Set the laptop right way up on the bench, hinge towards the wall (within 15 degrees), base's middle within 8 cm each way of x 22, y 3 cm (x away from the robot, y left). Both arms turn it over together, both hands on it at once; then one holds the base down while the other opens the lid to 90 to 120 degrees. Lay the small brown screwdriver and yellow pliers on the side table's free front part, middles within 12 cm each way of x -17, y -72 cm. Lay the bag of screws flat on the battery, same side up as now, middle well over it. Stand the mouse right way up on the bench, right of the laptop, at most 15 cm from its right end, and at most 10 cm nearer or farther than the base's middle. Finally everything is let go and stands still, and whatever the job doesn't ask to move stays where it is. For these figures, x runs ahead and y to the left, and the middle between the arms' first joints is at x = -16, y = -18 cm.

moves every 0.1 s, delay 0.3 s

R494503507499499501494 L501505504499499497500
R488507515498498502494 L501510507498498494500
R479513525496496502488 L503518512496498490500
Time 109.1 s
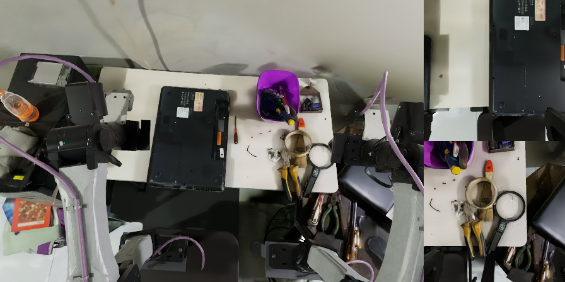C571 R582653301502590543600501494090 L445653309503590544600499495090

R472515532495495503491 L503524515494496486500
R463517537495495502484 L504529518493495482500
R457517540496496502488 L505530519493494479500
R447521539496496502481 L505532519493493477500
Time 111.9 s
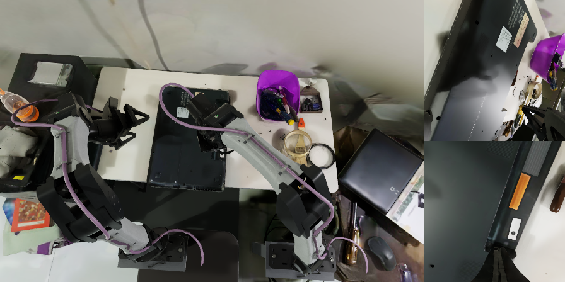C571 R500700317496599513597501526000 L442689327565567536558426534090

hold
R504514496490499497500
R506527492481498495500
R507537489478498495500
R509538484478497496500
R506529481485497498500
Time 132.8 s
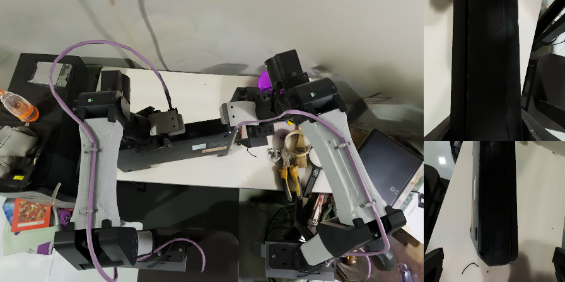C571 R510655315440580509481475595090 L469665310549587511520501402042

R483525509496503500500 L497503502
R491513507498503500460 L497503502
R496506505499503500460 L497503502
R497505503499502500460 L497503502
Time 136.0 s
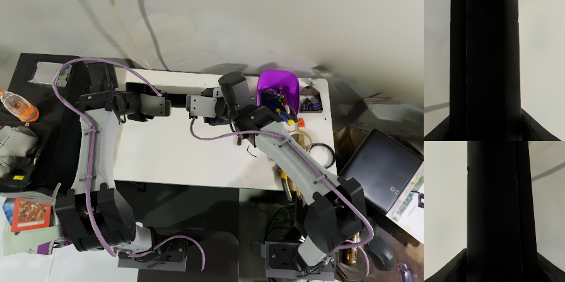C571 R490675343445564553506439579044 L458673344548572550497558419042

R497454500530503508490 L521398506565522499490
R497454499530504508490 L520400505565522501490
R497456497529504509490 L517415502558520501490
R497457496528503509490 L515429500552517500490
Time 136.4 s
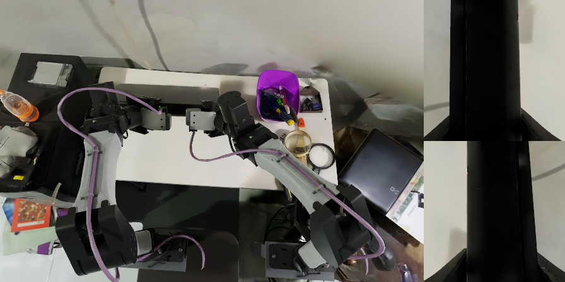C571 R490680338445556562506429570044 L458678338548564560497569428042

R498457495527503509490 L513440498547515500490
R498458494527503509490 L511451496542514500490
R498458493526503509490 L510460493538512500490
R499458493526503509490 L509469491533511500490
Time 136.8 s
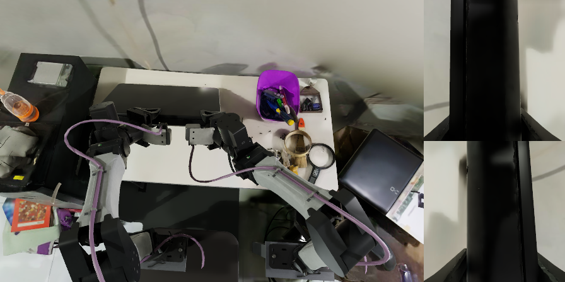C571 R490685332446548569506420560044 L457683333549555568496579438042

R499468491522502508490 L508483487526508498490
R498478489520501506460 L507496483518506497490
R498484493516501506508 L505502485513505497514
R497491495511501505508 L503508487507504497508
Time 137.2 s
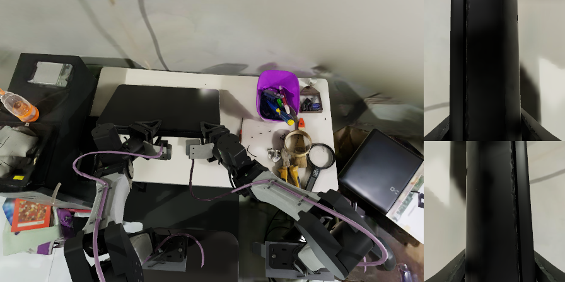C571 R490691326446541574506414551043 L457690326550545574496587450042

R496494498508500506515 L503511489504505497515
R495488503510502508508 L506508492503505494505
R495480509513503511512 L508498497506506493512
R494476512515504512508 L510494499507507492508
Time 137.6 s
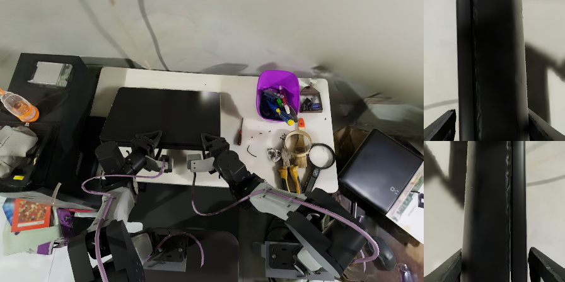C571 R490700319447541574500413549051 L457699320548542577493589456053

R494473514515504512511 L510492501507507491511
R494472515515504512508 L511491502508508490507
R495468516514504512509 L512487504508508490509
R495466517514504512505 L513485504508508489505
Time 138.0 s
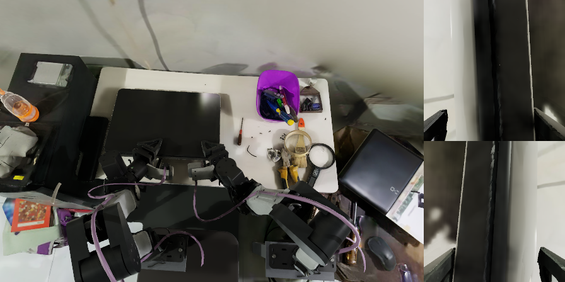C571 R491709315447544572497414551065 L455707317545546577492588453066

R495463518514504512500 L514481505507508489500
R494464518514504511500 L514483504506508489500
R495464513513504511500 L513484499504508489500
R496465508512504510500 L513486494503508488500
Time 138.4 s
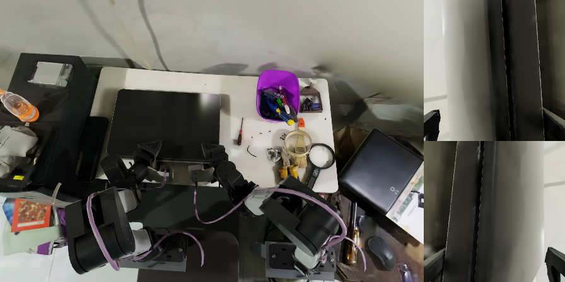C571 R491714315446543573498413550077 L454712316545544578490589455078

R498468500510504509500 L512488485501508488500
R500471494509504508500 L511491479499507487500
R503479488505507505500 L510494473496503486500
R506486483502510503500 L511496468493499485500
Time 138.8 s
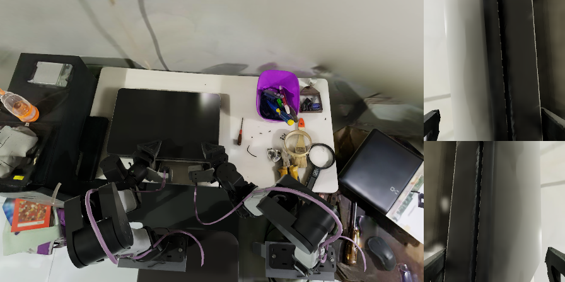C571 R490713315446541574500412548078 L454712316544542579489590458078

R507489482501513502500 L515497464491499483500
R511494482500516501500 L516500462488498481500
R512483492499515504506 L519498469487500481493
R512473499497514507506 L524495476487503481493
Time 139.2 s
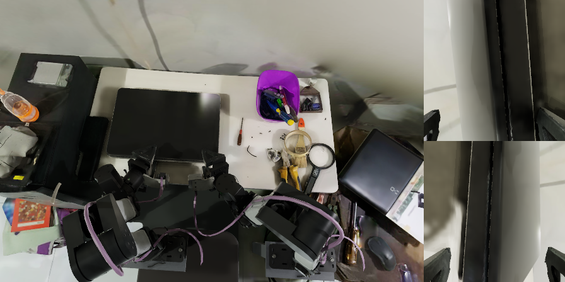C571 R491713307448540576500412547078 L450710311538539584487592463078

R514466504491513510508 L529496481484503483480
R513463504485512512505 L531498482481502485483
R518477503473514511500 L534507482473499487470
R522492501463515509500 L534516481466495487478
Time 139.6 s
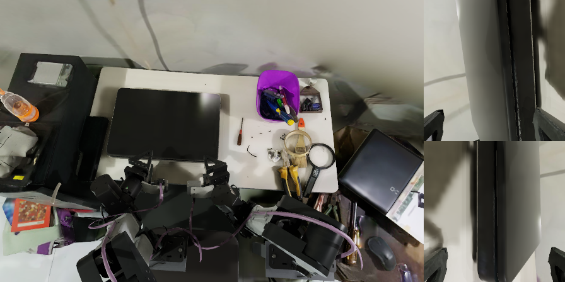C571 R493710302454541579506413549084 L448704306532537587485593466068

R530495501449518515500 L539524478461491491468
R537493499437520521500 L542528475459487496479
R538480492435523526500 L538520475467484500475
R534472481437522529500 L527512476474480503485
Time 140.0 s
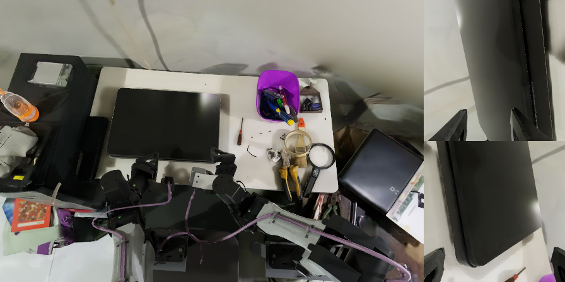C571 R497701305459553574523428565088 L455700306529546584479589459029

R519483470453514521500 L509511479480481500500
R507493468469506513500 L498511483484483496500
R499498472483501507500 L493512485486487493500
R498492485492500505500 L502511484487492491500
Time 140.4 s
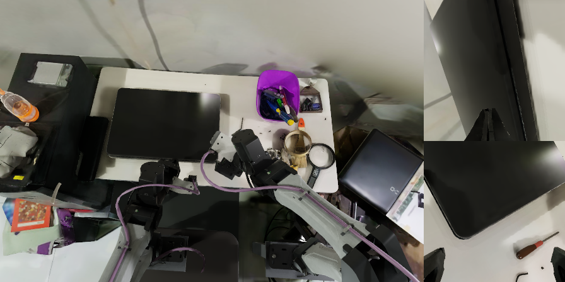C571 R508695312460576551552472581088 L469702304523562575472578444000

R498488494497500504500 L507509484488496489500
R498487497500500504500 L510508485488498488500
R498486501501500503500 L510507486489499489500
R498487503503500502500 L511507488490500491500
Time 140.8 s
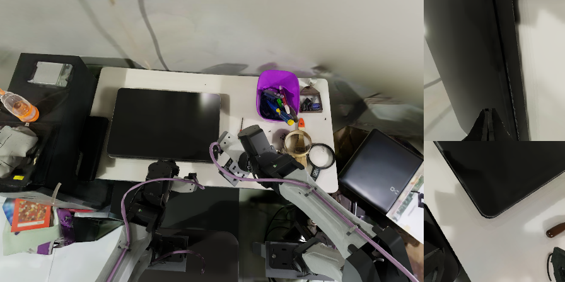C571 R511696304456584532558499582088 L466703304509566575476574437000

R499492504 L508508489492500493500
R500497503 L504508491493499495500
R501500502 L503506493496500497500
L501503497
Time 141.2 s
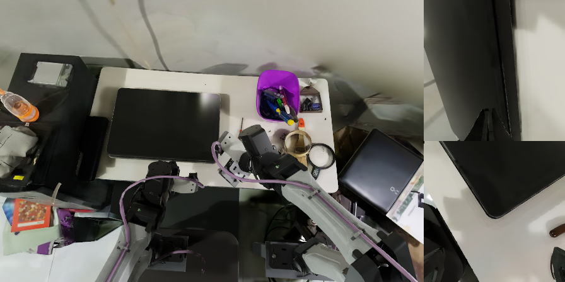C571 R510693303454583531557501582088 L467703302512569572482572433000

hold
hold
hold
hold
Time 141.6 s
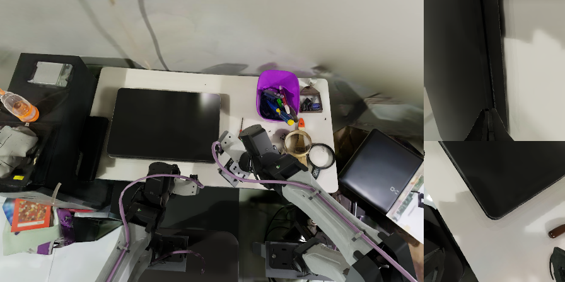C571 R510693303454583531557501582088 L468705300514572568485570430000

R497502505492509508500
R494503508483517515500
R489506513470528525500
R485510515461534531500
R482513514454537534500
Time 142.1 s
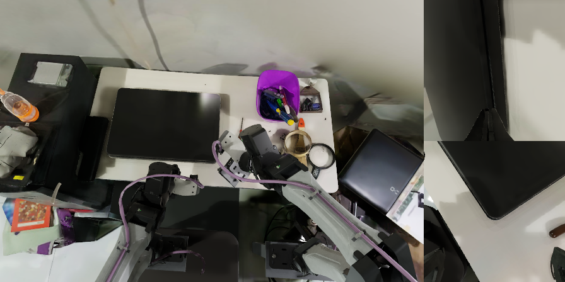C571 R510693304453583531560504580088 L469705300515572568485570430000

R481512512451537535500
R481512512454533532500
R482512512458529529500
R483514512468521522500
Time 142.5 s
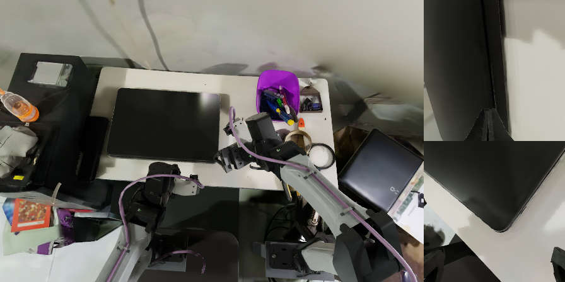C571 R508696309441578520576545547088 L469705300515571568485570430000

R485516512477515517500 L499502499
R485518509486509511500 L499502499
R486520506492505507500
R487520501496502505500
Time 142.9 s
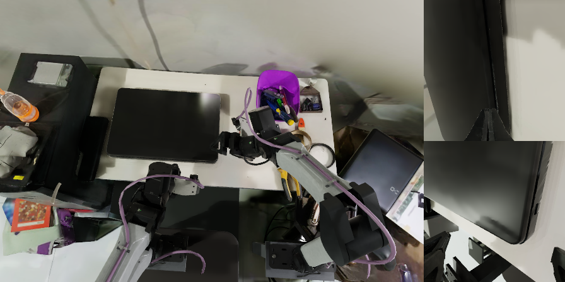C571 R505701312430570511571570504088 L469704300515571569484570431000

R489521497498500503500
R488519493498499502500
R488517493497499501500
R490514494497499500500
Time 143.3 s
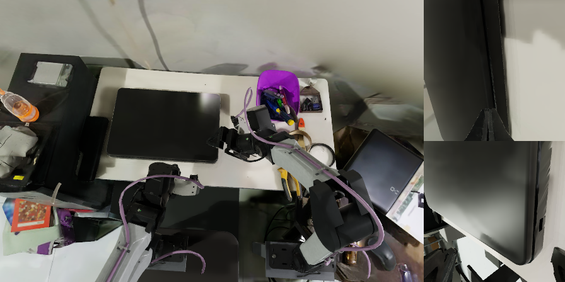C571 R501705316425566511565575491088 L469705300515571569484570431000

R491513495497499500500
R491510495497499501500
R490507496498498501500
R490504497499498502500
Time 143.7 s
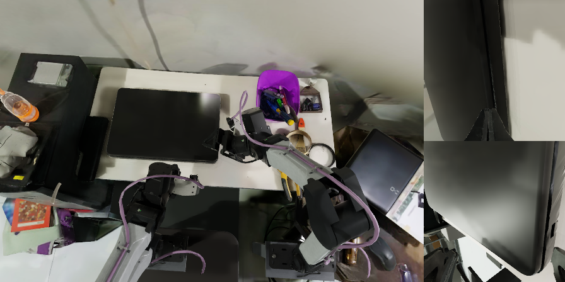C571 R498706315424564511564577492088 L469705300515571569484570430000

R490501498500497503500
R488495500502497505500
R486489502504496506500
R484482504505495508500
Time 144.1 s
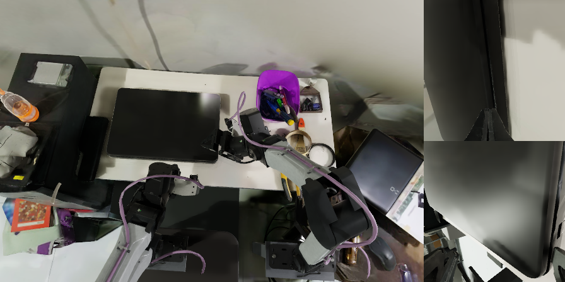C571 R497707315424564510564577492088 L469705300515571569484570430000

R483474505507495509500
R480466506509494511500
R478458508511493513500
R477451508512492514500
R475444507514491515500
R475441506514491515500
R474436506514490516500
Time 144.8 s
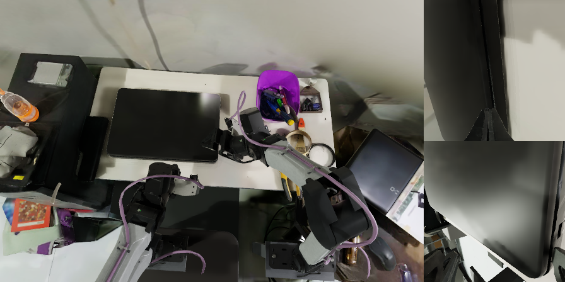C571 R497706315424564510564577491088 L469705300515571569484570430000

R474432505515490516500
R475429505515490517500
R475428505516490517500
R475429505516490517500
